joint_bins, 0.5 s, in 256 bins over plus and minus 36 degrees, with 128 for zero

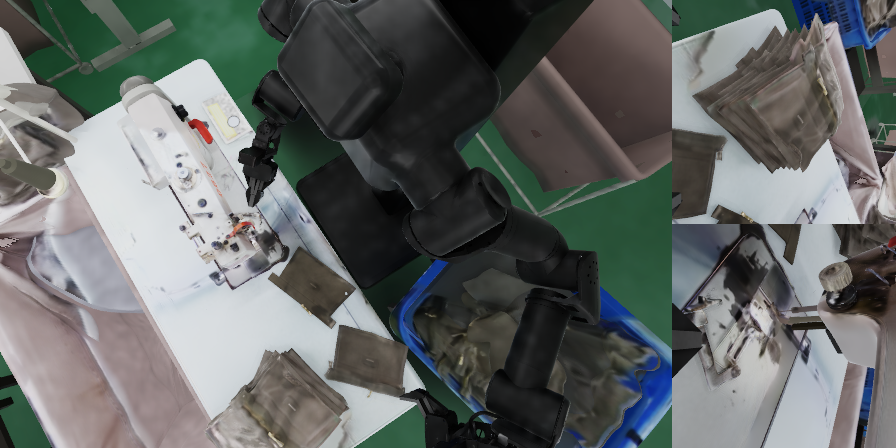R joints 38 -19 10 -121 2 14 19, 282 -116 28, 68 53 -50, 61 -79 0, 0. L joints 42 32 59 -113 19 25 -71, 259 525 204, 68 -42 -60, -53 -85 0, 107. Camera 219 222 1050, -10 -15 -98, -84 54 0

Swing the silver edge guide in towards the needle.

116 127 143 135 127 132 116 0 128 128 128 128 128 128 128 255
